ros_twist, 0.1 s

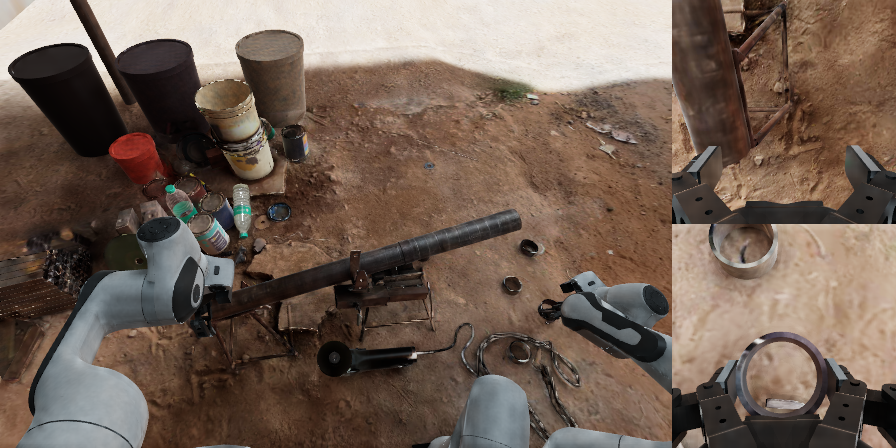R 371 -691 47, 39 14 -91, 29 -96 -2, 58. L 335 274 306, 0 2 -100, -100 0 0, 85. Camera -70 -4 1098, 63 -4 -77, -10 -100 -3

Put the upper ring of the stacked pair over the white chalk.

right_twist: {linear: {x: -0.030, y: -0.014, z: -0.006}, angular: {x: 0.00, y: 0.00, z: 0.00}}
right_gripper: {position: 0.018}
left_twist: {linear: {x: 0.000, y: 0.000, z: 0.000}, angular: {x: 0.00, y: 0.00, z: 0.00}}
left_gripper: {position: 0.085}
